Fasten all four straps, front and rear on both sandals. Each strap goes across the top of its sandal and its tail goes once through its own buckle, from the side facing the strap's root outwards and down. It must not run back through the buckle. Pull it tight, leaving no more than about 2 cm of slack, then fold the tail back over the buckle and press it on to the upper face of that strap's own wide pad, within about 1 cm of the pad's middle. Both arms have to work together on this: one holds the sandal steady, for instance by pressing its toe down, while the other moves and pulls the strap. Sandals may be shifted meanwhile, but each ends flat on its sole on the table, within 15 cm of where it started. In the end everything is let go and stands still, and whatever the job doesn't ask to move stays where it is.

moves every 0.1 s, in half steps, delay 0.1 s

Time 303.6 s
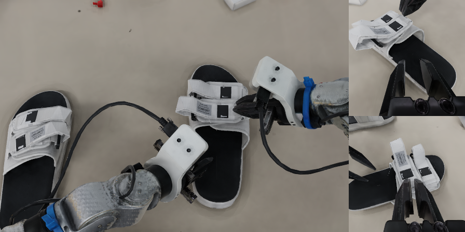C563 R529645331427562530538501592006e574606273 L512652313560555558569501428022e449627263

R555466467503510514518 L464460480505480494505
R545476470503508514510 L471474487505482494500
R545474472507510515518 L471476491507480495505
R551474471506512517517 L464478495508478497500
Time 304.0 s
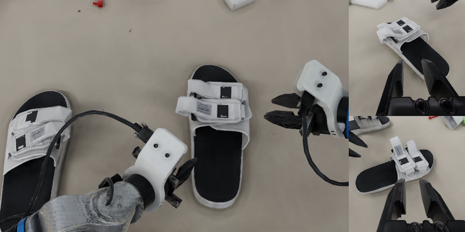C563 R539640327427558535545502589024e582602266 L505646310554553565577500436027e443625259

R555476471506514517508 L464480495506478497500
R526480484505506513500 L462480494509476495505
R505488494503502506500 L464480495507476495500
R498496498 L466482495507478495500
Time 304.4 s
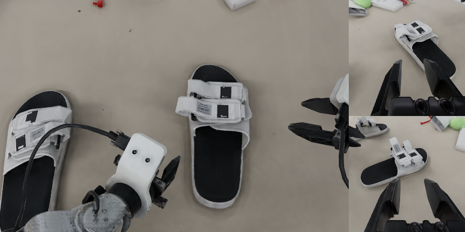C563 R549637323426552543551503586040e586600258 L498643309545549575585501448033e440625254

L482486498504486496500
L484490496504488498500
L484492496504490498500
L484494494504490498500
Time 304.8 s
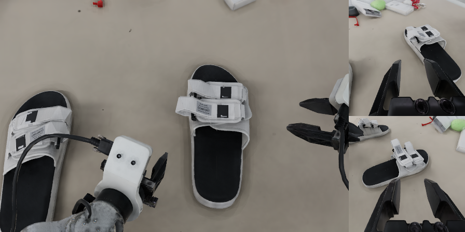C563 R548637322425551542550503587040e586600257 L492641309536546581591501459035e438625251

L486494497504490498500
L486494497502492498500
L486496497502492500500
L486496497502490500500
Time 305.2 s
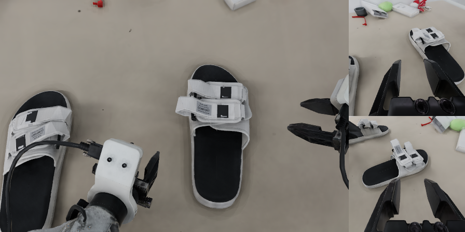C563 R548637322425550542551503586040e586600257 L489639309531544584594500465035e437626249

L494498495
L498500496
L502502496
L502504496
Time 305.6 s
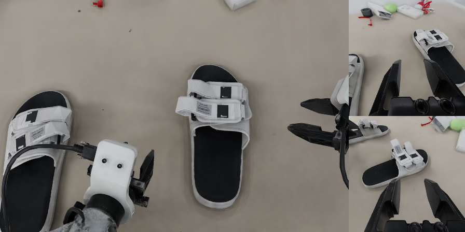C563 R548637322425550542551503586040e586600257 L487639309528543586595500469035e437625249

L502504496
L502504496
L502504496
L502504496
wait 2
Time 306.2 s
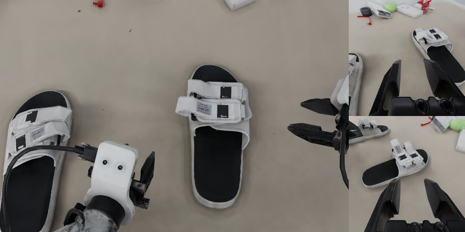C563 R548637322425550542551503586040e586600257 L488639308528543586595500469035e437626248

hold
hold
hold
hold
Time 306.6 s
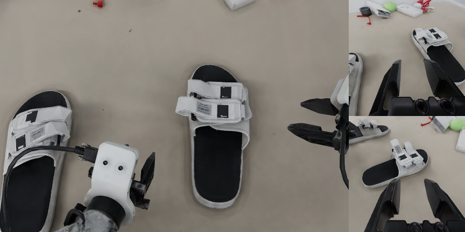C563 R548637322425550542551503586040e586600257 L488639308528544585595500469035e437626248

hold
hold
hold
hold
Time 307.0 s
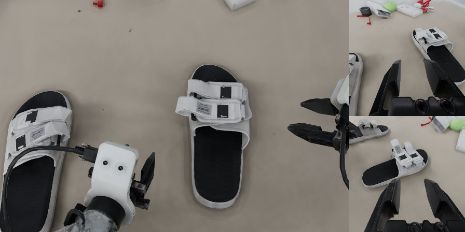C563 R548637322425550542551503586040e586600257 L488639308528544585595500469035e437626248

hold
hold
hold
hold
